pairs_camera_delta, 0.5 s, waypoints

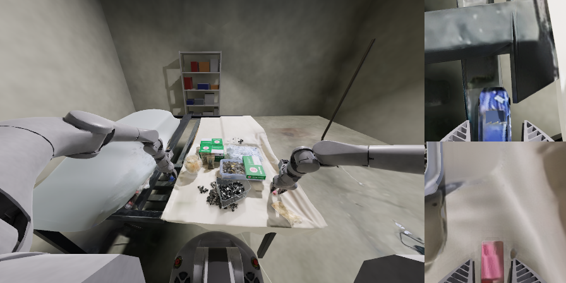R 370 293 697, 6 68 73, 98 10 -16, 34. L -290 256 857, 5 71 70, 99 8 -15, 47. Base. Camera 621, 0 -87 -50

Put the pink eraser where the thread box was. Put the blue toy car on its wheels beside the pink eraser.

R: position x=+0 y=-4 z=+4 grip=+1 | L: position x=-2 y=+5 z=+4 grip=+1 | base forward=+0 left=+0 turn_left=+0.0
